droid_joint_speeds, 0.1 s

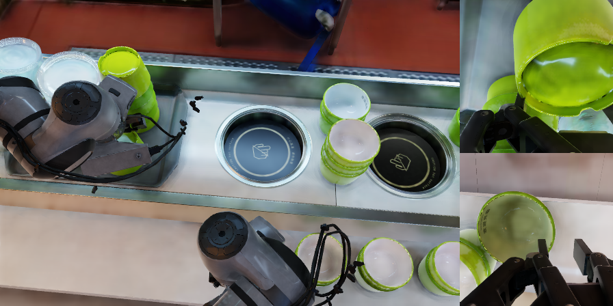R joints 4 -14 55 -156 11 141 45, 214 -53 118, 1 -14 -99, -4 99 -14, 36. L joints 22 -3 -30 -148 38 164 -64, 521 279 178, 40 15 -91, -34 94 0, 82. Camera 57 -27 961, 48 4 -88, 8 -100 0

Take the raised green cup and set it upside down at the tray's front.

[0.01, 0.00, -0.01, 0.00, 0.01, 0.00, -0.01, 0.60, 0.01, 0.00, -0.01, -0.01, -0.01, 0.01, 0.01, 0.51]
